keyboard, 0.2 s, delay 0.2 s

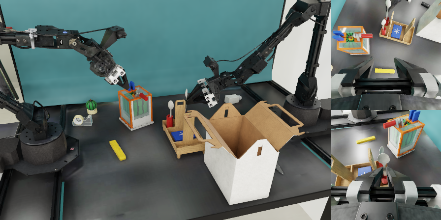R 86 501 952, -90 43 -9, -9 3 100, 5. L -134 383 844, 56 77 29, 53 -6 -85, 48. Camera 627, 0 49 87, 100 0 0

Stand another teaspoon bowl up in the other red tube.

R> d1 f15 x5 L> f5 w15 k4 q7 j2
